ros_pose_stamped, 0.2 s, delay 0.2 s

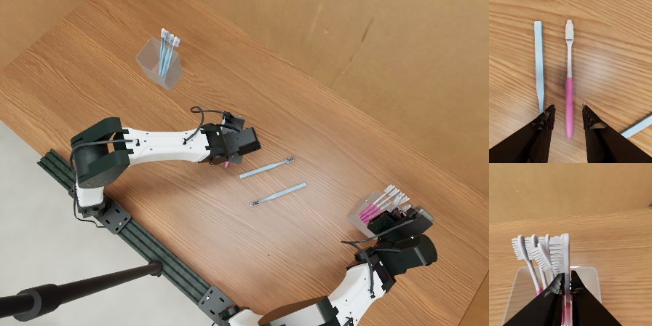R 485 -421 133, 83 2 -56, -4 -100 -9, 4. L 375 60 46, 35 16 -93, 39 -92 -1, 36. Camera 170 -147 946, 21 15 -97, 62 -79 1
right_pose: {position: {x: 0.4855, y: -0.4212, z: 0.1328}, orientation: {x: -0.881, y: 0.037, z: -0.470, w: 0.029}}
right_gripper: {position: 0.0041}
left_pose: {position: {x: 0.3752, y: 0.0601, z: 0.0462}, orientation: {x: -0.962, y: -0.194, z: -0.188, w: 0.044}}
left_gripper: {position: 0.0356}

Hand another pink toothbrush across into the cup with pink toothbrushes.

right_pose: {position: {x: 0.4779, y: -0.4241, z: 0.1241}, orientation: {x: -0.886, y: 0.051, z: -0.460, w: 0.026}}
right_gripper: {position: 0.0000}
left_pose: {position: {x: 0.3752, y: 0.0601, z: 0.0462}, orientation: {x: -0.962, y: -0.193, z: -0.188, w: 0.044}}
left_gripper: {position: 0.0357}
